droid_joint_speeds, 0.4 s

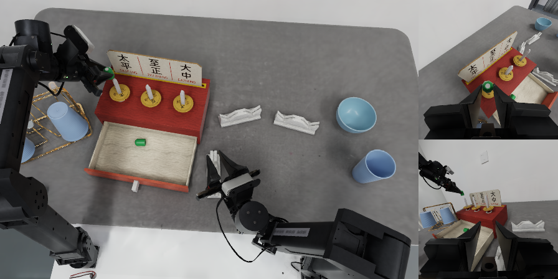R joints 67 88 16 74 37 10, 247 -27 161, 88 47 -2, 46 -86 -20, 32. L joints 9 101 98 -57 35 46, 436 266 231, 48 -50 -72, -73 -69 -1, 22. Camera -1 -8 876, 38 0 -92, 5 -100 2

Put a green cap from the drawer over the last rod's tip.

[0.00, 0.00, 0.00, 0.00, 0.00, 0.00, 0.63, 0.00, 0.00, -0.01, 0.01, 0.00, 0.01, 0.94]
